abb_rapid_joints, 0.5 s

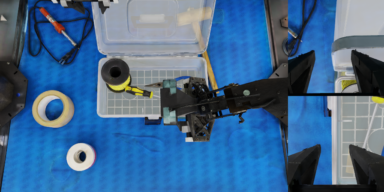R joints 12 1 34 -4 35 14, -66 -88 94, -2 36 -93, 100 1 -1, 35. L joints 30 4 11 5 73 -62, 201 146 172, 9 0 -100, 1 -100 0, 41. Camera -138 10 678, 20 0 -98, 1 -100 0
T_ROB_R: MoveAbsJ [11.7,1.3,33.6,-4.3,34.7,13.6], vmax, fine, tool0;
T_ROB_R: g_MoveTo 35.3;
T_ROB_L: MoveAbsJ [30.0,3.7,11.2,4.8,73.1,-62.4], vmax, fine, tool0;
T_ROB_L: g_MoveTo 40.6;

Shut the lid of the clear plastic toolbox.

T_ROB_R: MoveAbsJ [12.2,3.4,35.3,-5.0,31.6,14.0], vmax, fine, tool0;
T_ROB_R: g_MoveTo 35.6;
T_ROB_L: g_MoveTo 41.5;
